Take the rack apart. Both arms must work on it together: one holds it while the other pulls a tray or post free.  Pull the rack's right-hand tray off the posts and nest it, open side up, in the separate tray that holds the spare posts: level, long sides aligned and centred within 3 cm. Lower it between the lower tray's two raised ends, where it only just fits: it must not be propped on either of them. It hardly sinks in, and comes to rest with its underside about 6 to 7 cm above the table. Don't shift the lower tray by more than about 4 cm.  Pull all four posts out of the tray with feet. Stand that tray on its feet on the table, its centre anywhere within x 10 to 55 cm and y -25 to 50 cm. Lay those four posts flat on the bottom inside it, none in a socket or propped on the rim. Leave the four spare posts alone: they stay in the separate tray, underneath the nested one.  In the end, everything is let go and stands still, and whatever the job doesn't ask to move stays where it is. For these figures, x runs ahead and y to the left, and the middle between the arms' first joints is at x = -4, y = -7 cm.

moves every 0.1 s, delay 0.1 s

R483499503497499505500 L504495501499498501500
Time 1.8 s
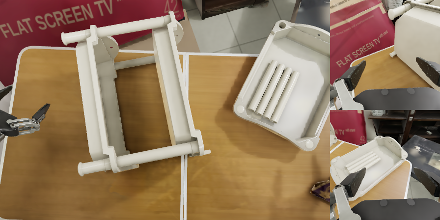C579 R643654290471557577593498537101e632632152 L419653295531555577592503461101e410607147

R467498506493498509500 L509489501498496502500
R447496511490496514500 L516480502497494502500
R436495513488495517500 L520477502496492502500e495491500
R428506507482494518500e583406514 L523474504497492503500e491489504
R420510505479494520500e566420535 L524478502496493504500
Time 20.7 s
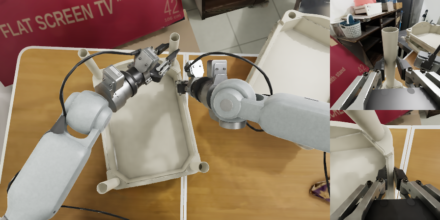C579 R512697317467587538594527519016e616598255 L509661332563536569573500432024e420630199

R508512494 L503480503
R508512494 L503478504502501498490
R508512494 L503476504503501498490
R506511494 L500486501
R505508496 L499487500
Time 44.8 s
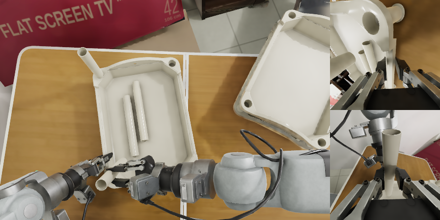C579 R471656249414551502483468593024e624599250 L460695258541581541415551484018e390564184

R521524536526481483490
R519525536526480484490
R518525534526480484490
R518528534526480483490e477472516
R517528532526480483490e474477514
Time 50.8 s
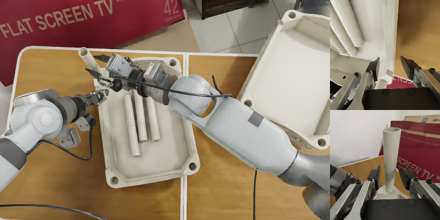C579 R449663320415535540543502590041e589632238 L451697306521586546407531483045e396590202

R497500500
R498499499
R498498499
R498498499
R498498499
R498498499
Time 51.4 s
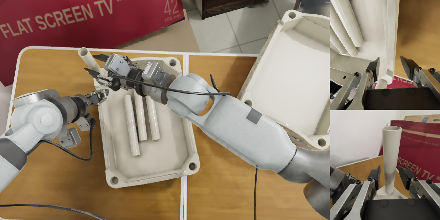C579 R449664320415535540543501590041e589631240 L451697306521586546407531483045e396590202

hold
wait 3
R500500500500500501460 L500500500500500500460
R500500500500500501460 L500500500500500500460
R501501500500500500470 L500501500500500500466
R501501500500500499477 L500500500500500500484
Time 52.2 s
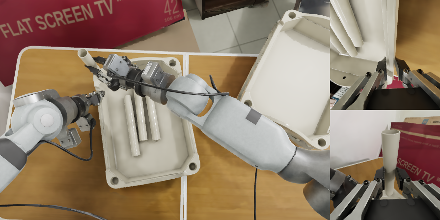C579 R448663320415534540543501590023e589631240 L451697306520586546407531483017e396590202

R501500500500500499477e504493507 L499505497500500500484
R500498500500500500477e505492508 L498509494500500500484
R499494499 L497512491
R497490499 L495514489
R497487499 L494513489
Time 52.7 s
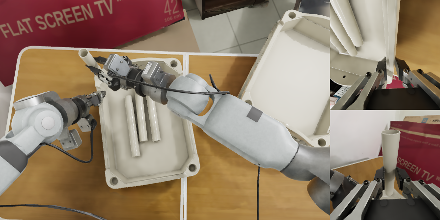C579 R449663320416535541544501590023e590629242 L452697306522585548407533484017e395590202

R496484499 L494512489497500501490
R495482499e502491508 L494512489497500502490
R494480499e502490509 L494513488497500502490
R493477499 L493513488497500502490
R494475499 L493514488497500502490
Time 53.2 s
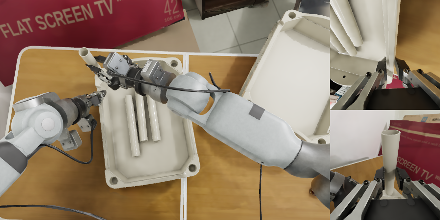C579 R448658320415535540543501590024e591627244 L451697306522585549407533484017e395590202

R498482500 L497508492497500501490
R500483501 L498505494497500501490
R501482502 L499501497497500501490
R501482502 L501498500
R501487502e505490508 L502498501
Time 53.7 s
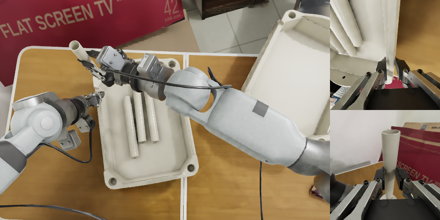C579 R447651320415534540543501590023e592624246 L450697306520586547407532482017e395590202

R501489502e505490508 L502498502
R501494501 L502498502
R500497500
hold
hold
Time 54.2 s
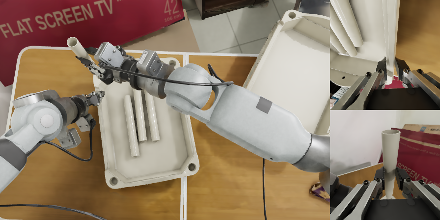C579 R447648320415534540543501590023e596619249 L451697306520586546407531482017e396590202

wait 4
R515507487509489491490
R529514474518479482490
R538517475522476478490
R533516471522474479490
R532519473522473479490
R534522476522474478490
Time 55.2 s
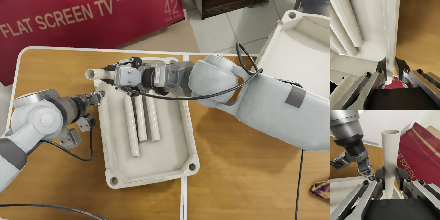C579 R463657306418554519495459591023e607604256 L451697306521586546407531482017e396590202

R534523479522475478490
R533524480522474479490e506470509
R533527482522474478490e501474508
R532528483521475478490
R531528484521474479490
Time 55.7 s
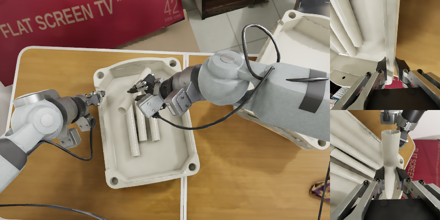C579 R481670297438577512439442555023e610588261 L451697306521586546407532482017e396590202

R531530485521474479490
R532533487521474478490
R531533486521474478490e486488506
R529535487520476480490e486498504
R526537486517478482490
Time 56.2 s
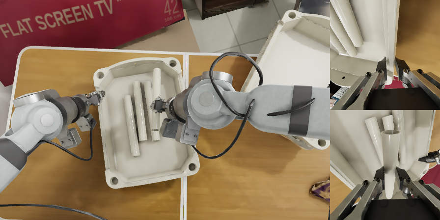C579 R496686293463590523408462499023e605579265 L451697306521586546407532482017e396590202

R516536488510486488490
R508532494504494494490
R503521500e501523496
R501512502e506522495
R499504500
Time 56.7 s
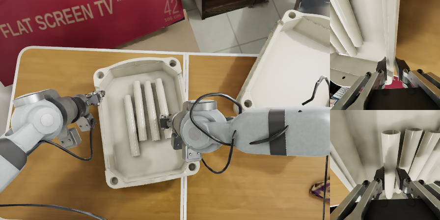C579 R501699289470591527405474483023e600583265 L451697306521586546407532482017e396590202

hold
hold
hold
hold
R500500501500500500519 L500500500500500500529
R500500501500500500519 L500500499500500500529
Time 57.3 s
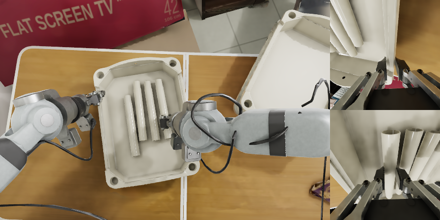C579 R501699289470591527405474483024e602585265 L451697306521586546407532482020e395590202

R501499500500500500517 L500499499500500500525
R501498499500500500505e506507497 L499499497500500500508
R504492497e510505496 L496493494
R503486494 L495488491
R506474491 L493478486
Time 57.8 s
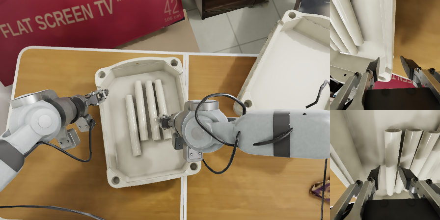C579 R502697289470592527405474483041e606585263 L450693305521586547407532482045e394586200

R510465489 L491470482
R514458488e528485494 L487463479
R517456488e531486491 L485461478
R519455485 L483459477
R520453484 L482458477
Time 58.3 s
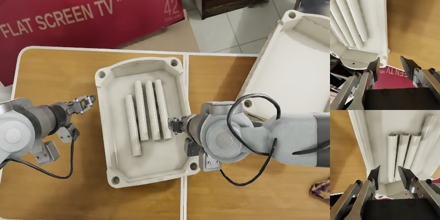C579 R511678283471592527405474484041e617578261 L444676295521586546407532482045e391572189

R517460487 L484464481
R513468490 L487471485
R506483493 L494485491
R501493497e504502497 L497495497
Re501505499
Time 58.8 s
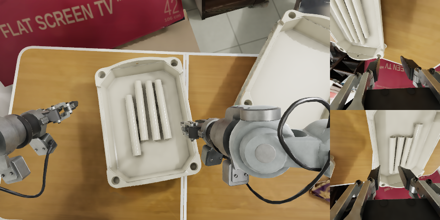C579 R517665279470591527405474483041e626571257 L439664289521586547407532483045e390560180

hold
hold
hold
hold
hold
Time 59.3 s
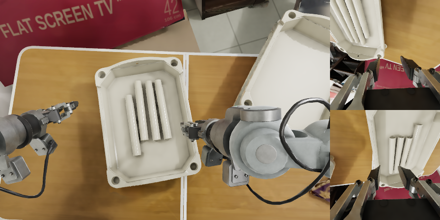C579 R517665279470591527405474483041e626572257 L439664289521586547407532483045e390560180

hold
hold
hold
hold
hold
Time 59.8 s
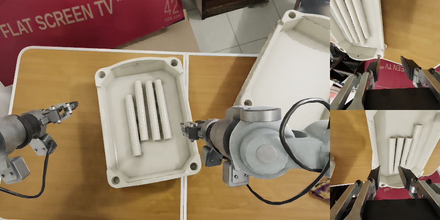C579 R517665279470591527405474483041e626572257 L438664289521586546407532483045e390560180

hold
hold
hold
hold
hold
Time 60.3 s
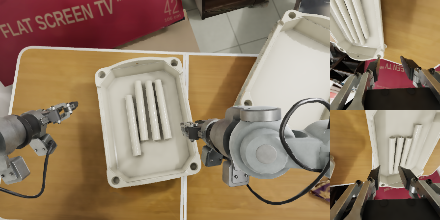C579 R517665279470591527405474483041e626572257 L438664289521586546407532482045e390560180

done
